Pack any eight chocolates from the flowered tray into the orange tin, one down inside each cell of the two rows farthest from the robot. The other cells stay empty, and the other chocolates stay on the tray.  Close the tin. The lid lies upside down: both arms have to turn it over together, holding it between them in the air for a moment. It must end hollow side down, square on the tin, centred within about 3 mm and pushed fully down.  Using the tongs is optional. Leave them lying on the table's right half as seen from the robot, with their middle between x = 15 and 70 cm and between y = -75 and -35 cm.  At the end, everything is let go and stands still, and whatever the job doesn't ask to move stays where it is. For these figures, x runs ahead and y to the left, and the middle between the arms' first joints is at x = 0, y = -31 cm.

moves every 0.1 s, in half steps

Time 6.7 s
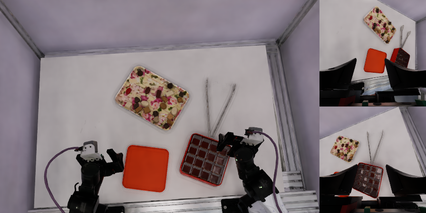C574 R573811312498546589597523490095 L455810294514556582593464509096

R481506508496500499460
R463514517491498498460
R425524531485498495460
R398526548480500494487
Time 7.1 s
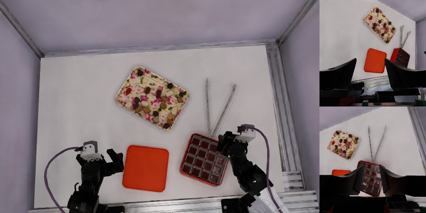C574 R566817314496554584598519492048 L455810294513556582593464509096

R372522562478504495491
R362522570478506495500
R359522573476508495500
R356524572476508495500
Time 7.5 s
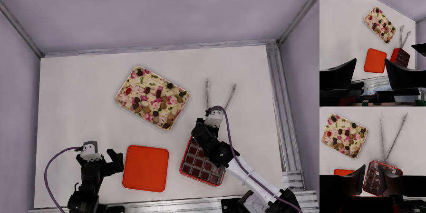C574 R542825325497568573599512493044 L455810294514556582593464509096

R357532567472508492500
R358538561469506491500
R359544555467502489500
R361548546462500488500
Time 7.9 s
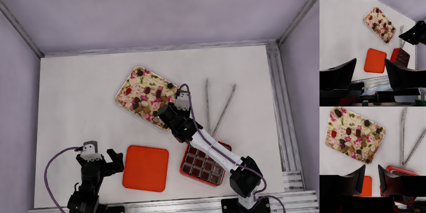C574 R516832339500578563599507491044 L455810294514556582593464509096

R384558530464500488500
R407568517464498486500
R457570489470500484500
R489562478478500486500
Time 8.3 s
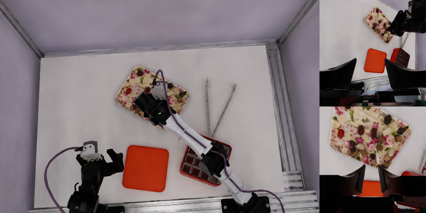C574 R499843347502585552600503491044 L455810294514556582593464509096

R515538468485502487500
R511508475492502494500
R505492485
R501490487
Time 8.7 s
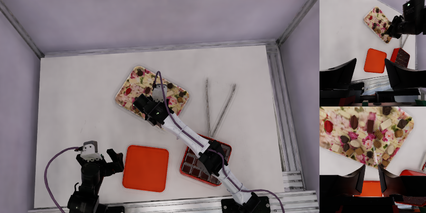C574 R500847345505588548600499491044 L455810294513556582593464509096

R501490487
R501490487
R500490490
R501490494
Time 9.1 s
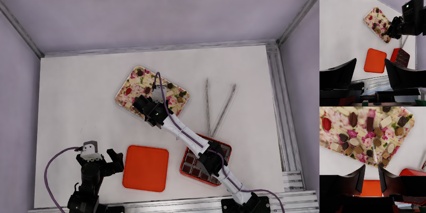C574 R500847343506588547600498491044 L455810294513556582593464509096

R502488500
R503488503
R501488506
R501488506
R499488506
R499488506
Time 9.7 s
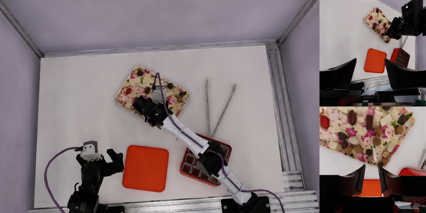C574 R500847343506588546600498491044 L455810294513556582593464509096

R499488506
R501492504
R503494503
R503496503
R502496502
R502496502
R500496502
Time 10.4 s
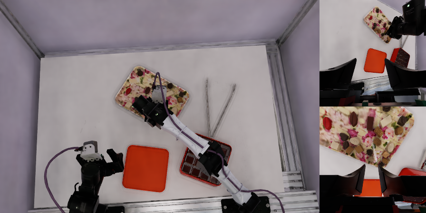C574 R500846343506588547600498491044 L455810294513556582593464509096

R502498502
hold
hold
hold
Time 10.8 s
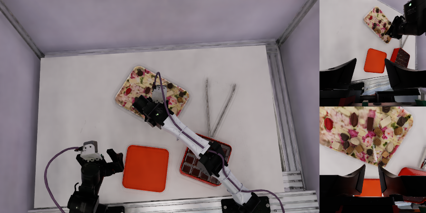C574 R500846343506588547600499491044 L455810294513556582593464509096

R500504502
R500504502
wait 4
R508506519502496500500
R517510537502492500500
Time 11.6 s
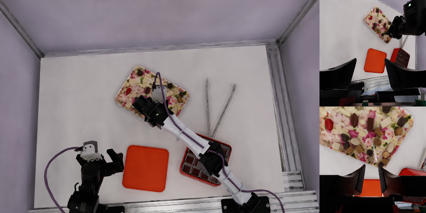C574 R500847343506588548600499491044 L455810294513556582593464509096

R527516566506486499500
R537512592508482500500
R534514589509480502500
R523514573507480503500
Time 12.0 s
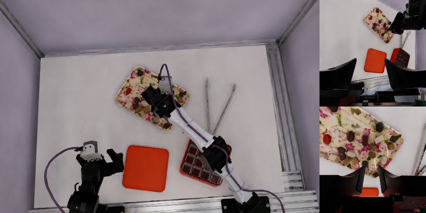C574 R508848356505585552600498494044 L455810294513556582593464509096

R503516538502482502500
R485506516501484504500
R476506501499486504500
R479508497497490505500
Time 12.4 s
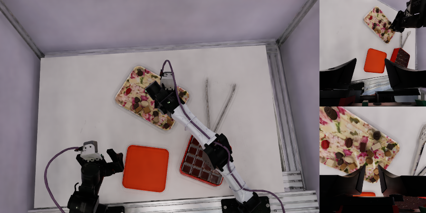C574 R510848360504584554600497497044 L455810294513556582593464509096

R480508494495490503500
R480508494495492503500
R483508496497492503500
R488512494496494501500
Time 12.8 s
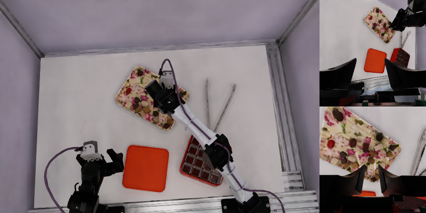C574 R508846361500584554600500500044 L455810294513556582593464509096

R496522491494496499500
R498522492
R501520496
R503520497
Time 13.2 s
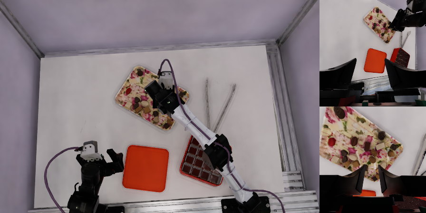C574 R507847360498585553600501502044 L455810294513556582593464509096

R504518499
R504512499
R502504500
hold
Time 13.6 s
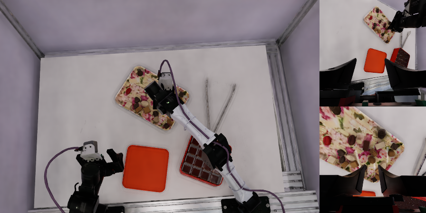C574 R507850359500586552600499502044 L455810294513556582593464509096

R500496502
R500494502
R500494502
R500494502
R500492502
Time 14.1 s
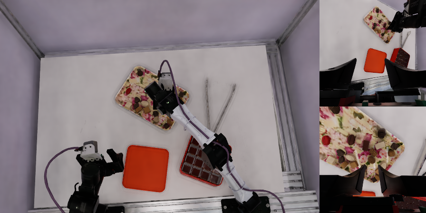C574 R507850359500586552600499502044 L455810294513556582593464509096

R498492502
R500492502
R500492502
R500492502
R500510502500502498500
R500528502497504497500
R500544502497504495500
R500560502494504493500
R500564502494504493500
R499558504497502495500
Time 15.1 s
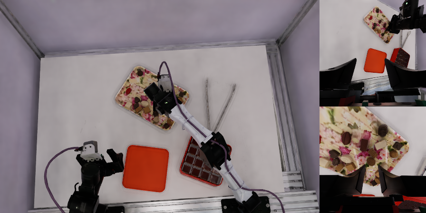C574 R508857359502587549600496502044 L455810294513556582593464509096

R499542504
R497532507500502498500
R500528502
R500522502
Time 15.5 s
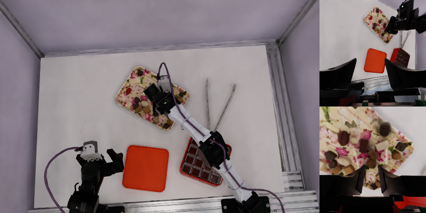C574 R508860359503587548600496502044 L455810294513556582593464509096

R500518502
R500514502
R500512502
R500512502
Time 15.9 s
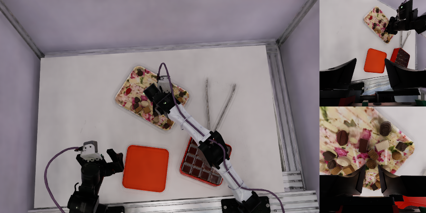C574 R508861359503588548600496502044 L455810294513556582593464509096

R500510502
R499508504
R500506502
R502506500
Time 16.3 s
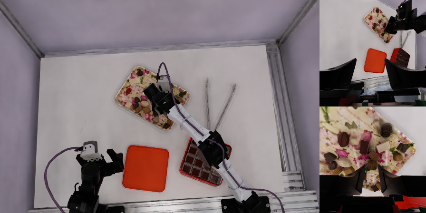C574 R507861360503587549600496501044 L455810294513556582593464509096

R505506497
R505506497
R505506497
R505506497
R505506497
R505506497
R505506497
R505506497
R505506497
R503506497
R503506497
R503506497
R503506497
R503506497
R503506497
R503504497500500498464
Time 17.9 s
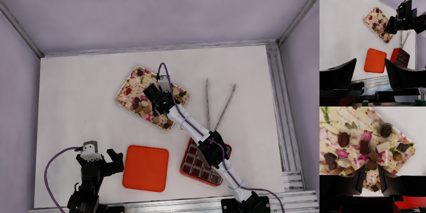C574 R507861360503587549600496501038 L455810294513556581593464509096

R503504497500500498464
R503504497498500498475
R503504497498500498476
R502482500500500502476
R498462502505500505476
R510424490503502505490
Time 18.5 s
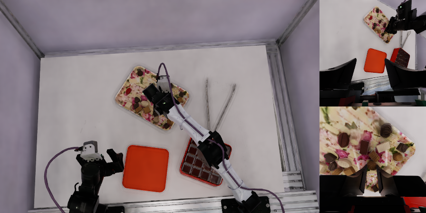C574 R507861360503587549600496500032 L455810294513556581593464509096

R521388477503506505490
R547348453500512508490
R562312439503516512490
R580308420506520517490
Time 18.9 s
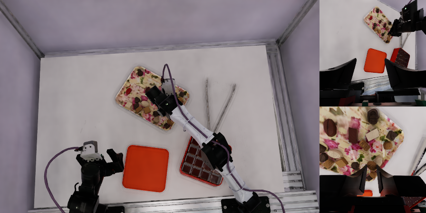C574 R515853351510590543599490497032 L455810294513556581593464509096

R594326407509524521490
R608376396508524519490
R608414398509526521490
R604440405511526520490
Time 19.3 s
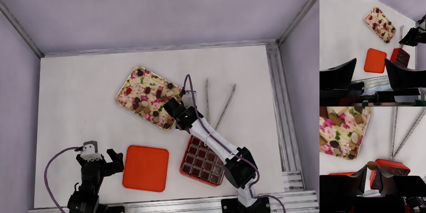C574 R535841330516592537599488488032 L455810294513556581593464509096

R597446410512526524490
R593444413514524526490
R595444411514524526490
R594450407512524524490
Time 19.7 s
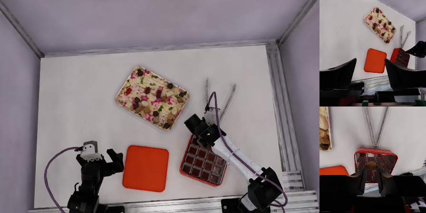C574 R552839314519592534597488478032 L455810294513556581593464509096

R592458401509524523490
R577486413505520521490
R564512422502516518490
R532528452502510518490
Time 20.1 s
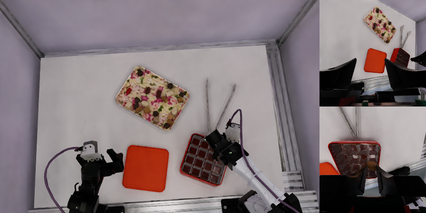C574 R570839297520592533594491468032 L455810294513556581593464509096

R507534478504506518490
R483512506510504518490
R474496520513502520490
R473482525515502521490
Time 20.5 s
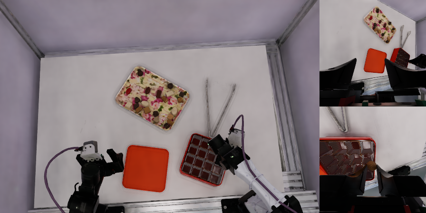C574 R572845294521593530594490467032 L455810294513556581593464509096

R474480520513502520490
R477480517512502518490
R479480515510502518490
R480482513510502516490
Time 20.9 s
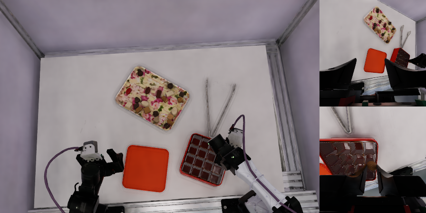C574 R571844295517593533594495466032 L455810294513556581593464509096

R486484509507502513490
R489490507504500507490
R495496505
R497496505
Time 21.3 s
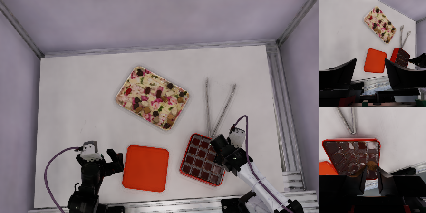C574 R570843295513593534594499466032 L455810294513556581593464509096

R499496504
R499496504
R499496504
hold
hold
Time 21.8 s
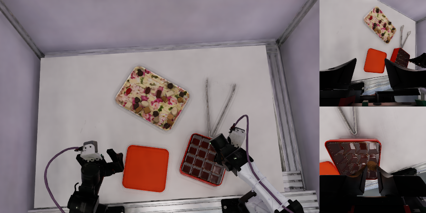C574 R569842296512593535594500466032 L455810294513556581593464509096

hold
hold
R502502498
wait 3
R503518495492500494490
R503536493483498489490
R503544493480498486490
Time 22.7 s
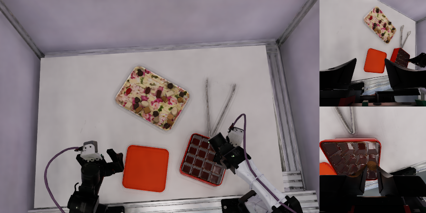C574 R569845295516594530594495466032 L455810294513556581593464509096

R501542496483498487490
R500532500490500492490
R498526502493500495490
R498516502
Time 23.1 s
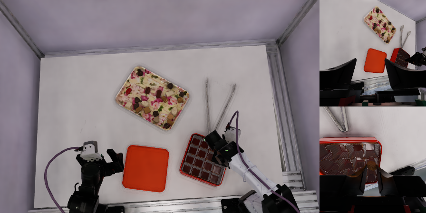C574 R570851295521595523593488466032 L455810294513556581593464509096

R498510502
R500504500500500500514
hold
hold
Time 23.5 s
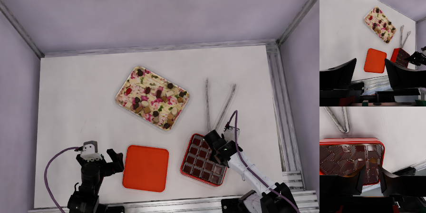C574 R569851296520595523593489466044 L455810294513556581593464509096

R502502498500500498492
R501502496500500498491
R501502496500500498493
R503502497
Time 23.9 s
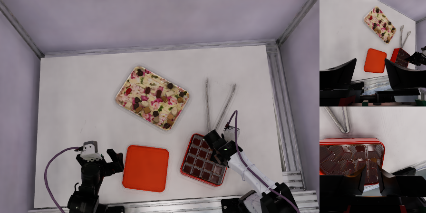C574 R569851296520595523593489466036 L455810294513556581593464509096

R503502497
R503502497
R503480497
R503458497
R493422516
R483394535504498499500
R460408579510496500500
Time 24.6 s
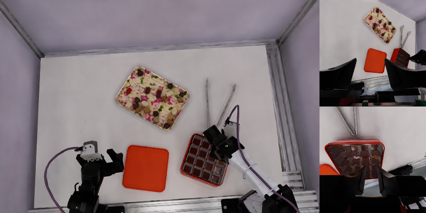C574 R566840301518595527594492466036 L455810294513556581593464509096

R447442610512494497500
R438484633511494493507
R431500647515492495507
R425502658522490497505
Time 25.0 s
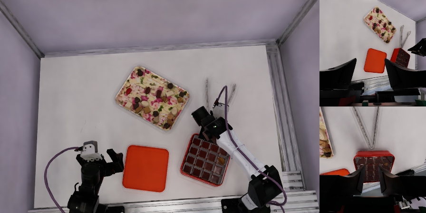C574 R555837320520593530594491467042 L455810294513556581593464509096

R421500668527490500500
R419500674529490502500
R419502676529490502500
R421504676529492500500
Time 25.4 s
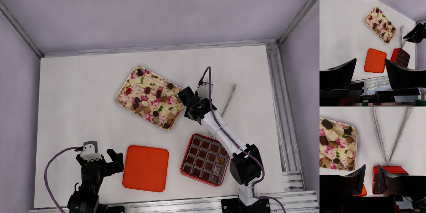C574 R541840346517590541595495470042 L455810294513556581593464509096

R422502673529492500500
R432512653526492498500
R447526627520492496500
R474540576511494493500
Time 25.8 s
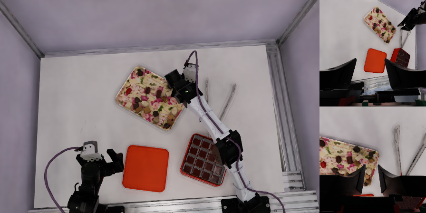C574 R528844370514584553596501473042 L455810294513556581593464509096

R491544543507496494500
R507528513503496493500
R505504515505498497500
R502488518508498500500
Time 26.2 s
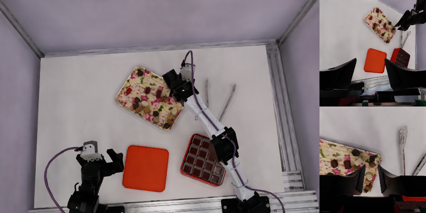C574 R528850371516584551597498474042 L455810294513556581593464509096

R502486518508498500500
R500486518508498500500
R502486516508498500500
R501488514506500501500
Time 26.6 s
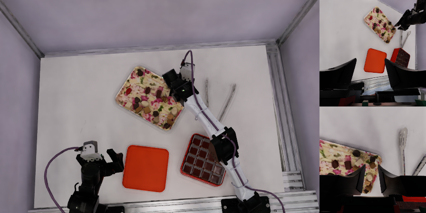C574 R528850372515583553597498475042 L455810294513556581593464509096

R503490512
R503492505
R503492505
R501492504
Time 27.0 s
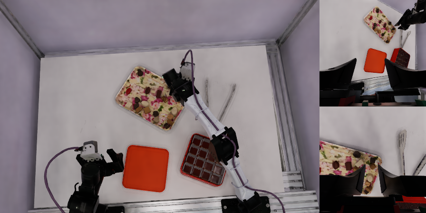C574 R528850373515583554597498475042 L455810294513556581593464509096

R500492502
R498494502
R500498500
hold
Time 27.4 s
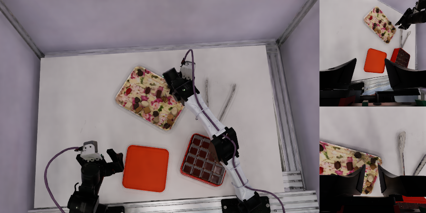C574 R528848374515582555597499475042 L455810294513556581593464509096

R501502496
R501502496
R501502496
R501502496
R501502496
R501502496
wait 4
R506506499499500496500
R512508499500500492500
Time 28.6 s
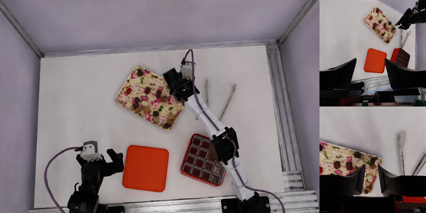C574 R528849373515582555597499475042 L455810294513556581593464509096

R512522499498500490500
R510534500496500491500
R508550498494500491500
R505566497491498490500
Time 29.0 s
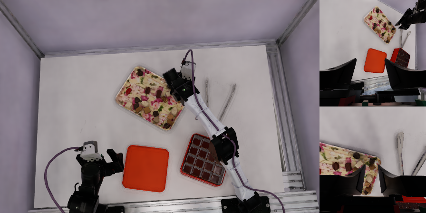C574 R529849374517582555597497474042 L455810294513556581593464509096

R505574497490498490500
R503574497490498492500
R504564499492498494500
R502552502495498495500
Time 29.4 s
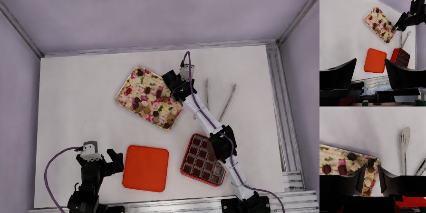C574 R530856373520584551596493474042 L455810294513556581593464509096

R500540502
R501534504
R500532502
R500530502
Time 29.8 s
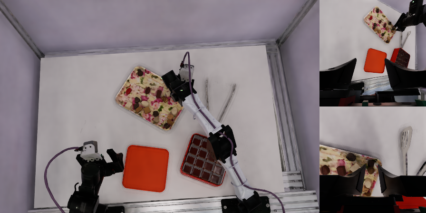C574 R530858373520584551596493475042 L455810294513556581593464509096

R500528502
R500528502
R502526502
R502518500
